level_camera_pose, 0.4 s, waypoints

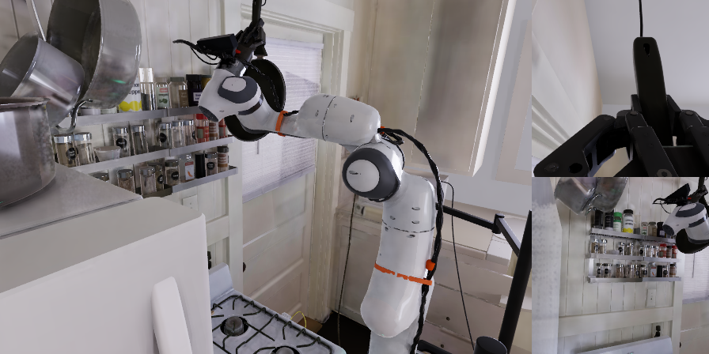R -27 -169 1119, 39 -76 52, 78 -3 -63, 26. Camera 837, 0 28 96, 100 0 0
R493458530539424552578497437026

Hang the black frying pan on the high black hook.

R495460532539423550577498436000
